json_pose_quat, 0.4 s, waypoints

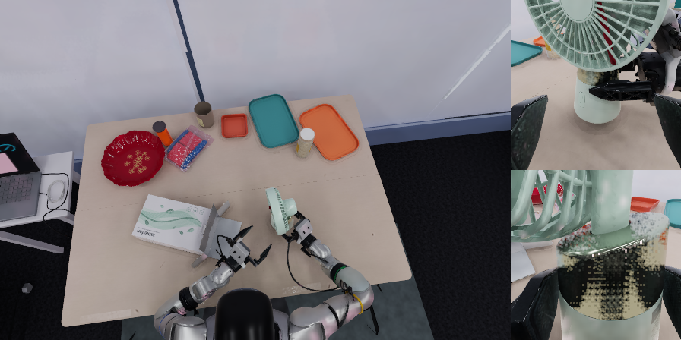R 336 -124 86, 76 65 -7, 65 -76 0, 68. L 259 -39 133, 68 -73 -8, -73 -68 0, 80. Camera 73 -32 1076, 41 0 -91, -4 -100 -1
{"right": {"position": [0.336, -0.124, 0.086], "rotation": [0.235, -0.686, -0.252, -0.640], "gripper": 0.068}, "left": {"position": [0.259, -0.039, 0.133], "rotation": [0.271, 0.675, -0.291, 0.622], "gripper": 0.080}}

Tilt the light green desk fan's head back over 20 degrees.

{"right": {"position": [0.343, -0.152, 0.084], "rotation": [0.120, -0.716, -0.137, -0.674], "gripper": 0.027}, "left": {"position": [0.276, -0.056, 0.146], "rotation": [0.279, 0.676, -0.297, 0.614], "gripper": 0.076}}
